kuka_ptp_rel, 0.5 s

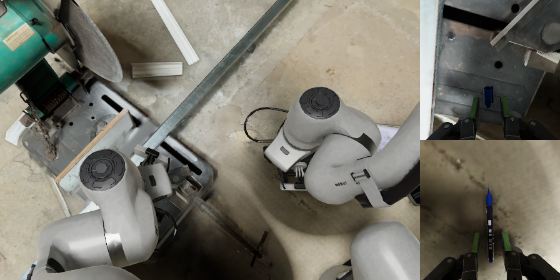R joints 84 -18 -108 -161 -52 158 -123, 342 -287 28, -1 0 -100, 51 86 0, 33. L joints -19 -2 1 -151 0 150 39, 409 92 103, 0 0 -100, -82 -57 0, 34. Camera 184 43 1000, 30 -19 -93, -53 -85 0

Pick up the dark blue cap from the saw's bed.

R: PTP_REL {A1 4.43, A2 -2.47, A3 -5.54, A4 1.22, A5 -5.72, A6 -0.22, A7 4.16}
R: GRIP(33.7)
L: PTP_REL {A1 0.05, A2 1.71, A3 -0.01, A4 -0.16, A5 -0.07, A6 1.86, A7 0.10}
L: GRIP(33.5)
